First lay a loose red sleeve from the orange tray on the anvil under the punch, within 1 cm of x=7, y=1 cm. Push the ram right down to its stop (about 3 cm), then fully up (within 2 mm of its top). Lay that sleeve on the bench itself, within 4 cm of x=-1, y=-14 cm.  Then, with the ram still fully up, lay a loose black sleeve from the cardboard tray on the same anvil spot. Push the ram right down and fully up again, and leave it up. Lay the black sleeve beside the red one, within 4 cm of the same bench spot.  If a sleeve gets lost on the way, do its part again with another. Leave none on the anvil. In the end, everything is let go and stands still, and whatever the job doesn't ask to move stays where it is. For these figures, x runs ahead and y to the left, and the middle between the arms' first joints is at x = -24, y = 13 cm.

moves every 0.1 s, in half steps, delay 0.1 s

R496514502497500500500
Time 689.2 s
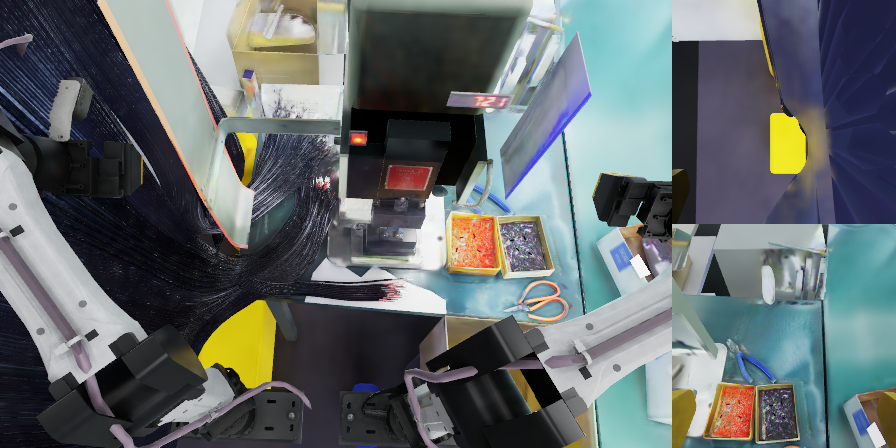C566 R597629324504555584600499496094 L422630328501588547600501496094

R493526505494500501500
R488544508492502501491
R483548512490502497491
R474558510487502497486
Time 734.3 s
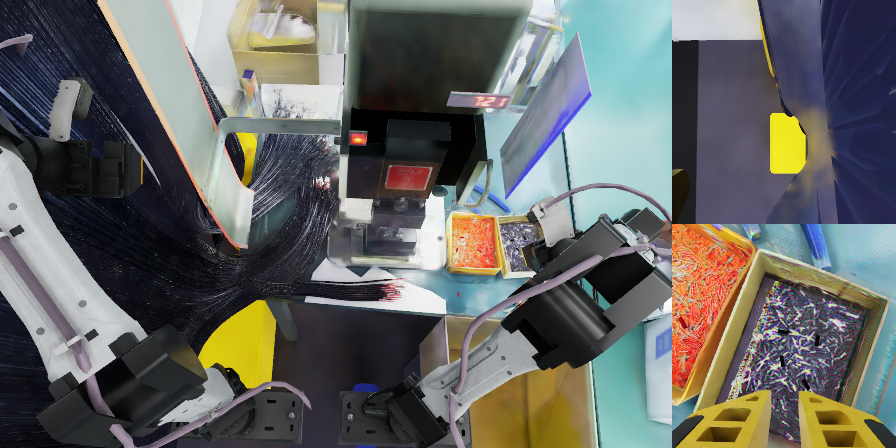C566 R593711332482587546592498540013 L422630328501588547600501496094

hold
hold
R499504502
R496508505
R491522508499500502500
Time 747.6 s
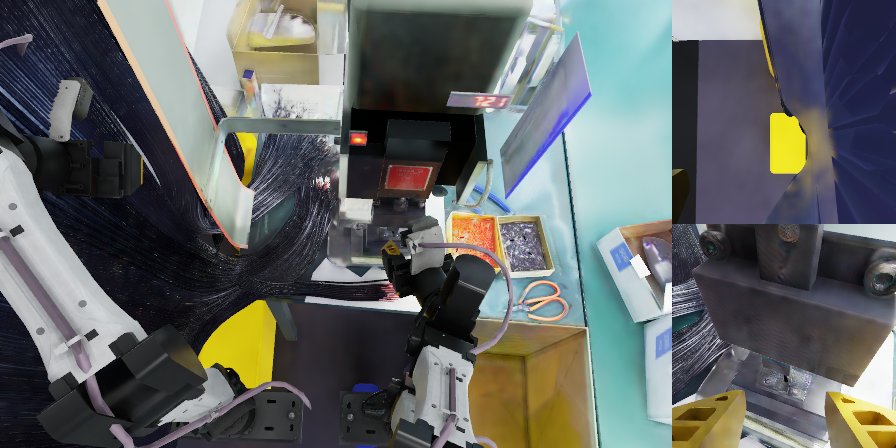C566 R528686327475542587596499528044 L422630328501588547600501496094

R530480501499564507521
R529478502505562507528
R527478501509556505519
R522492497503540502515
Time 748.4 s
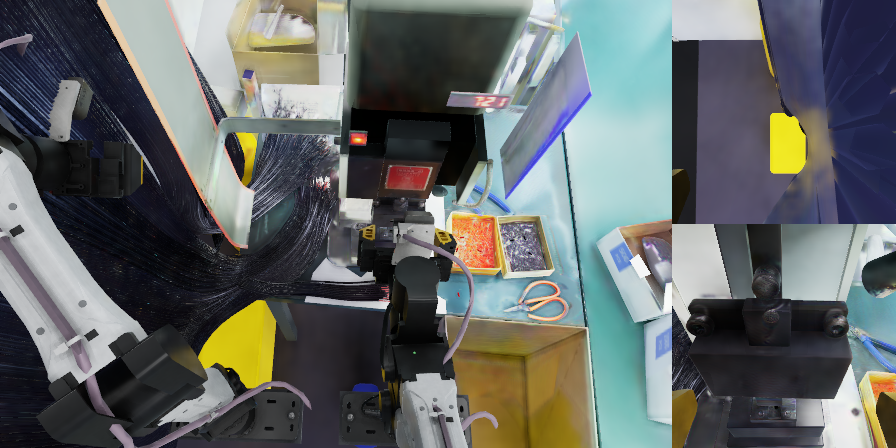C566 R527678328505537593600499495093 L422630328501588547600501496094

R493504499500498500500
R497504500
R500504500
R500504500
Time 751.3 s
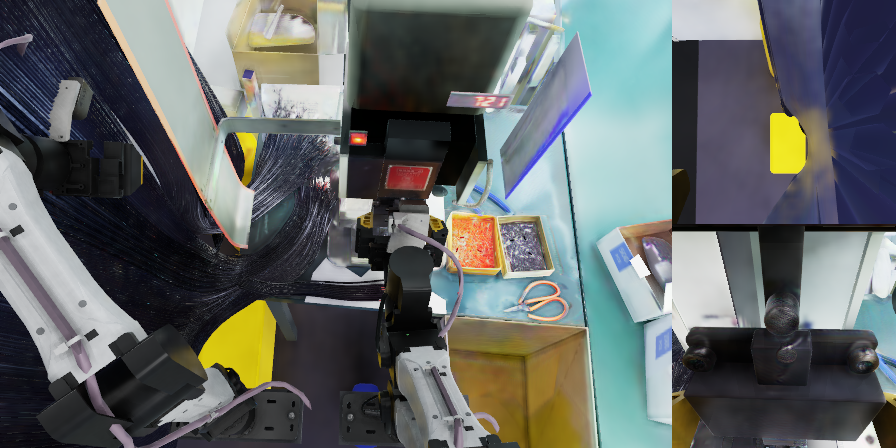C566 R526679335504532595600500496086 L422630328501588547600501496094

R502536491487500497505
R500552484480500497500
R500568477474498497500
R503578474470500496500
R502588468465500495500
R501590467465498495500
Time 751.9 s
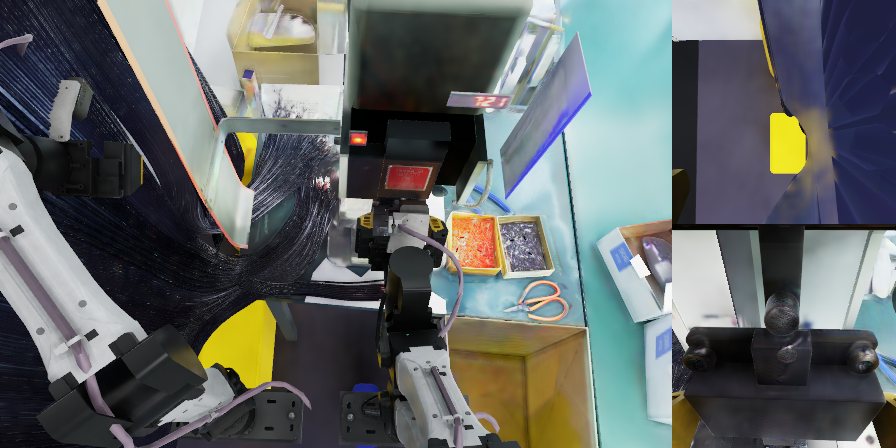C566 R526679335504532595600500496086 L422630328501588547600501496094

R502592466464500497500
R503594464463498496500
R501594463463498496500
R501594463463498496500
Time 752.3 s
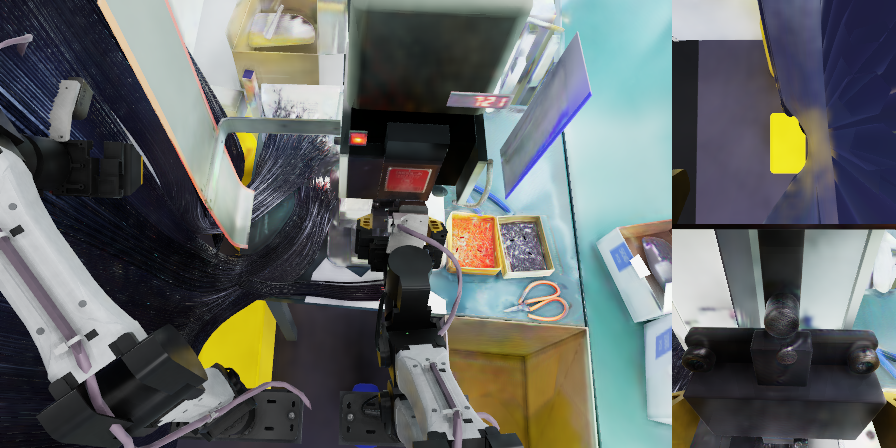C566 R526680335504534594600500495086 L422630328501588547600501496094

R500594462463498496500
R501594460463498496500
R501594460463498496500
R502596458463498496500
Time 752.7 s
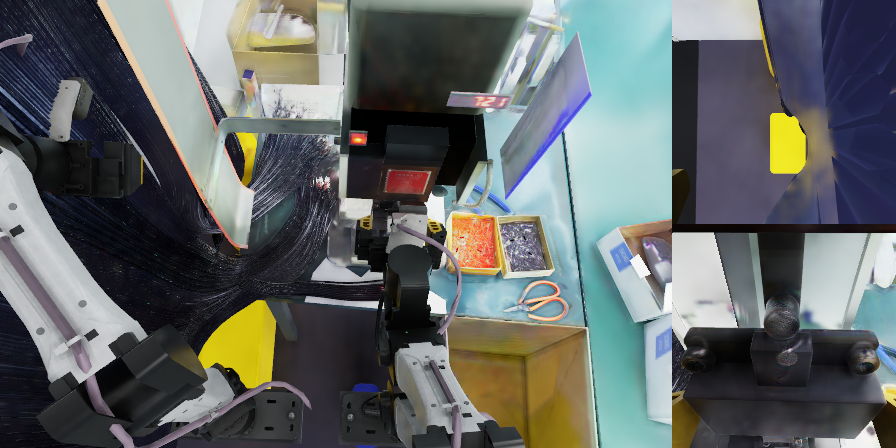C566 R526682335505536593600500495086 L422630328501588547600501496094

R501598457461498495500
R502600456460498496500
R502600456460498496500
R503606451458498495500
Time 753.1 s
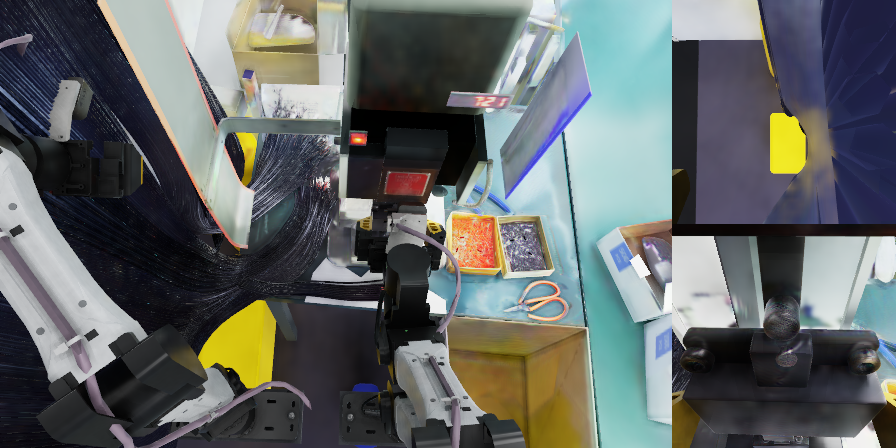C566 R526683335505538592600500495086 L422630328501588547600501496094

R501610447455498495500
R502614443454496494500
R503616438454496494500
R504620434451496494500
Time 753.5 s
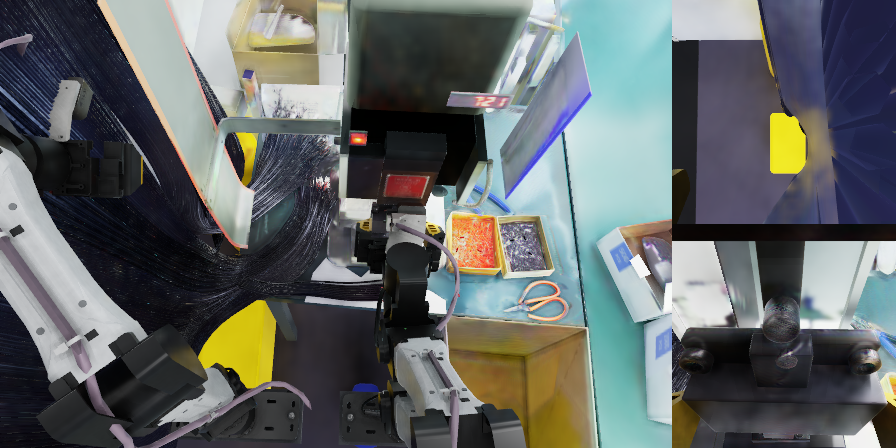C566 R526685334505540591600500495086 L422630328501588547600501496094

R504622431449496493500
R502580456467496494500
R502540478484496495500
R499514489494496495500
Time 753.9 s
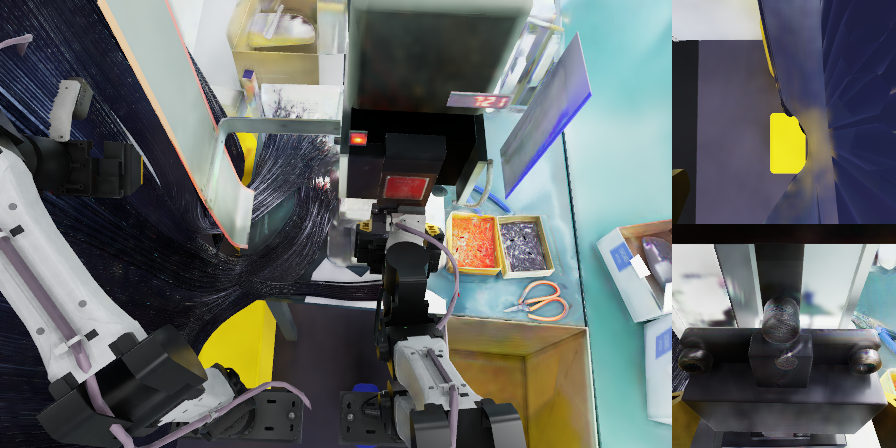C566 R526686334505542591600500495086 L422630328501588547600501496094

R499486502505496497500
R500492500
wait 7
R500478503508498496500
R500458510515498497500
R500440513521498496500
R499422517528498497500
R498414519531498496500
R497408520532498498500
R497406520534498499500
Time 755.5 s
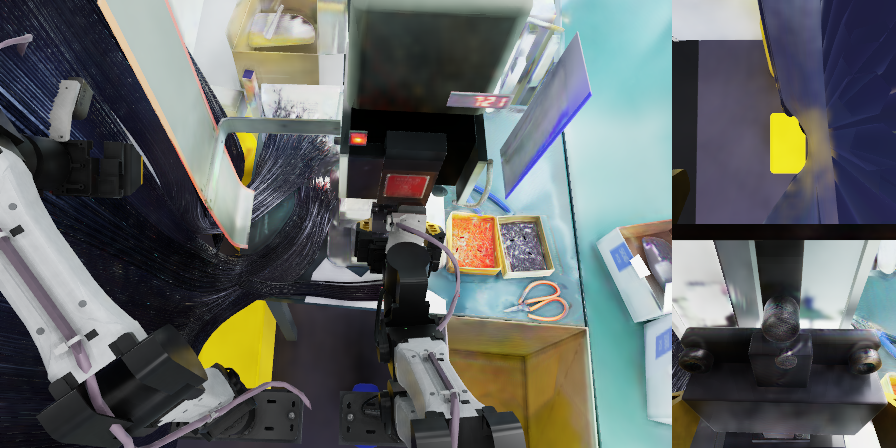C566 R526685334505540591600500495086 L422630328501588547600501496094

R498404519535498497500
R498402519535498497500
R498400519537498499500
R498398519537498499500
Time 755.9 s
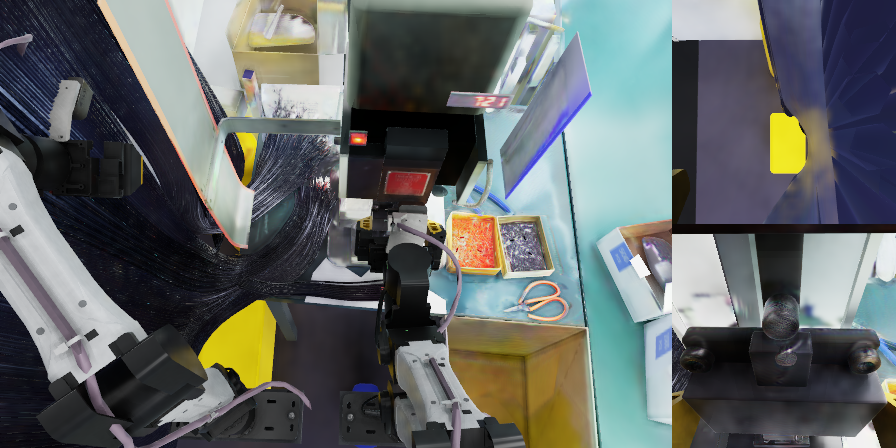C566 R526683335504538593600501495086 L422630328501588547600501496094

R496396518538498497500
R498388519540498498500
R498382519542500498500
R498376519545500498500
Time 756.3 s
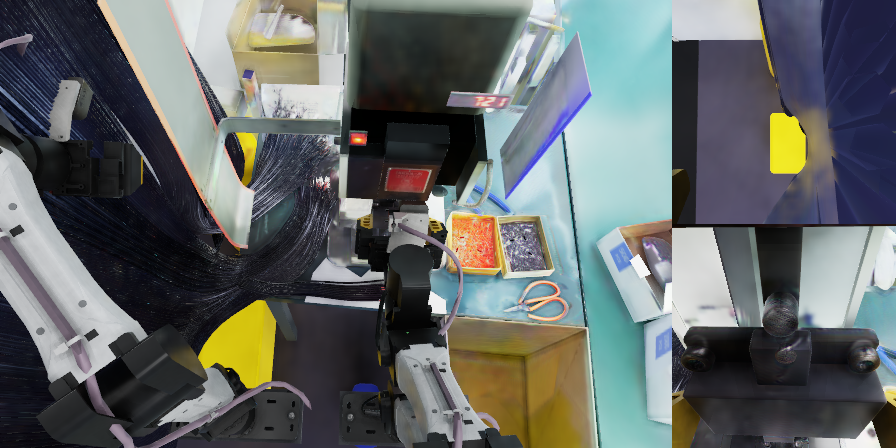C566 R526680335504535594600501495086 L422630328501588547600501496094

R498372519547500499500
R500402516534500499500
R500500500500500500500
R500500500500500500500
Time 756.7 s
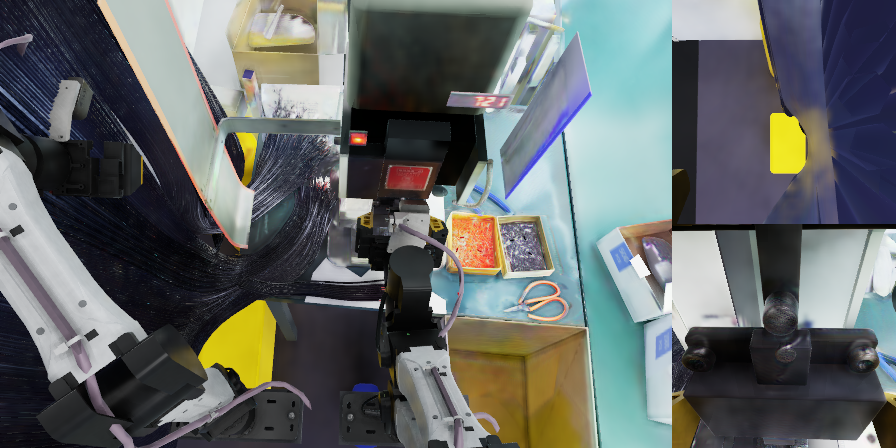C566 R526679335504533594600501495086 L422630328501588547600501496094

R500496500
R500496500
R500496500501500498514
R500496500501500496508
R499494494500500497505
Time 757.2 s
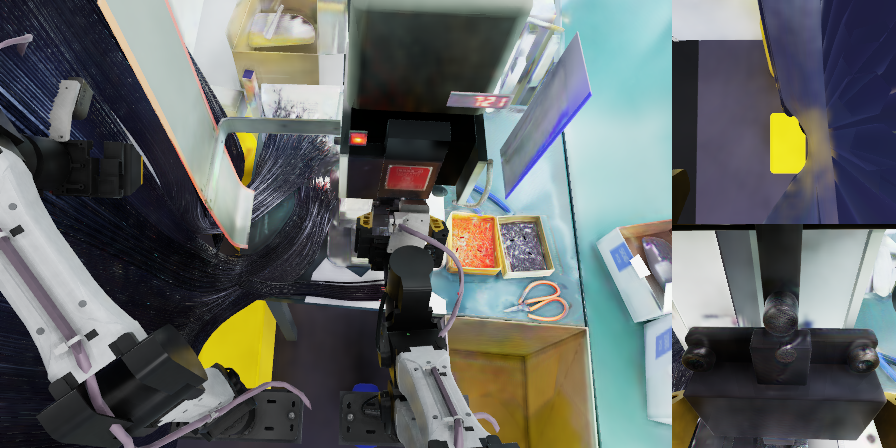C566 R526679335504533594600501496091 L422630328501588547600501496094

R500494490
R496496479497498500500
R491502470492496501500
R485508465490482500480
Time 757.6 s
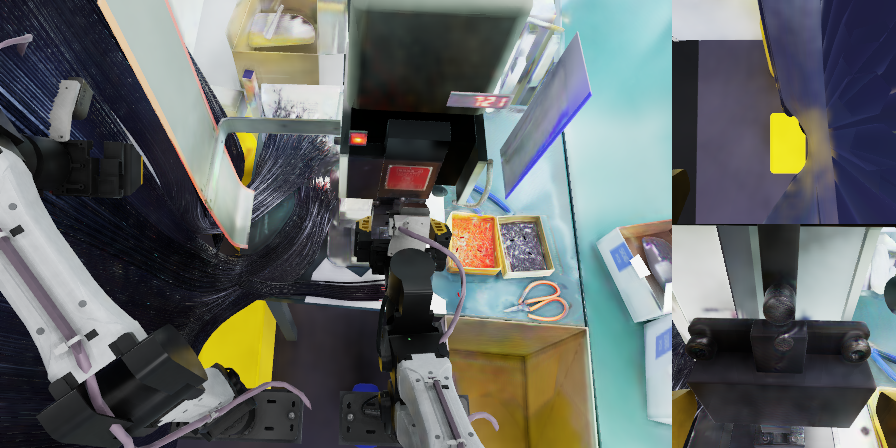C566 R526679332504535593600499496093 L422630328501588547600501496094

R479510465492468501480
R475518467490454503472
R469526468489444501481
R465528477495436503480
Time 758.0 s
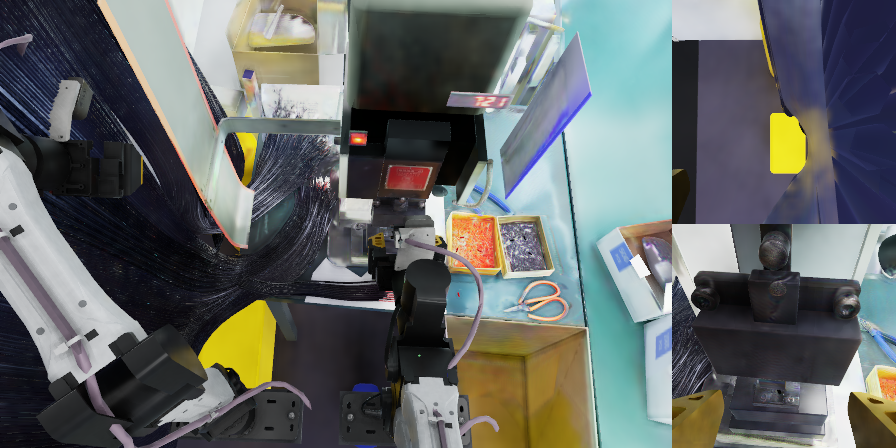C566 R527681326496541591600499505060 L422630328501588547600501496094

R464528484501430506488
R466532488507430508483
R467532487511432509488
R470526486520438513485
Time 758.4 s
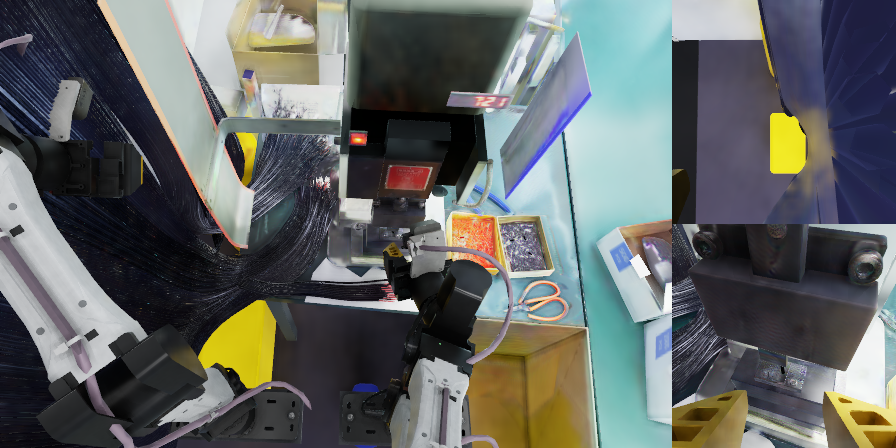C566 R529687325475543587596501528035 L422630328501588547600501496094

R476520486528444517490
R480516487528454522489
R480518484524462527493
R482514491517472526493
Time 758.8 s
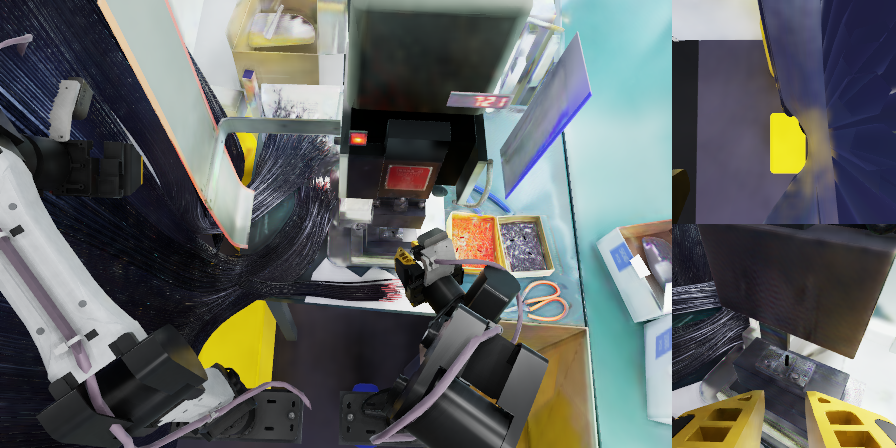C566 R530692326456530584589501546019 L422630328501588547600501496094

R485516496509482527500
R488508498503488522500
R491508505495496519500
R494500513497500510500
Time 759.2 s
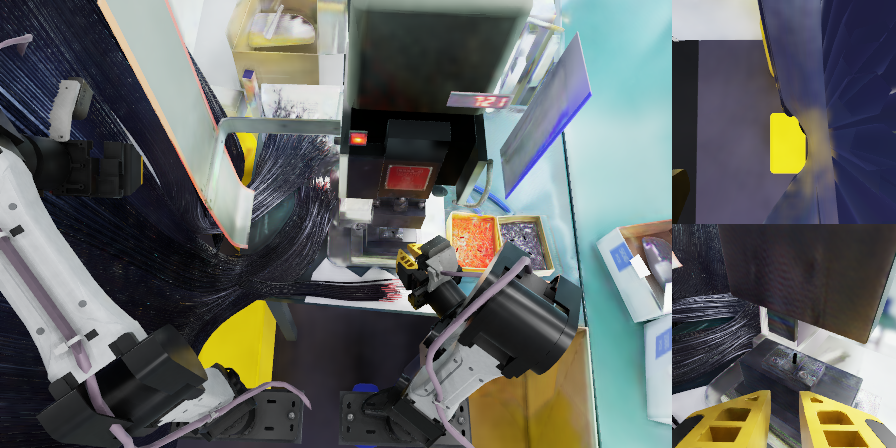C566 R529695326448520583585502552014 L422630328501588547600501496094

R496504518495502506500
R496510518492504507500
R493506518496502502500
R491504518496500502500
